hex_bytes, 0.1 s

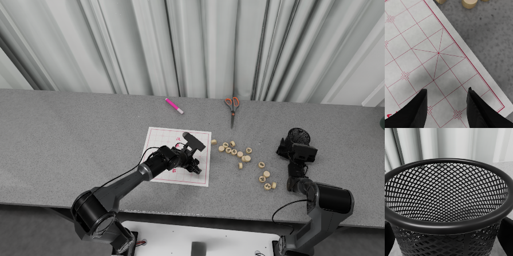R 458 857 505, 23 20 95, 97 0 -23, 99. L 3 827 405, 34 86 37, 73 0 -69, 37. Camera 905, 0 82 57, 100 0 0

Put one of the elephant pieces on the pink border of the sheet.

80E80277C7FF7CD7FB00A800800800800800800A44
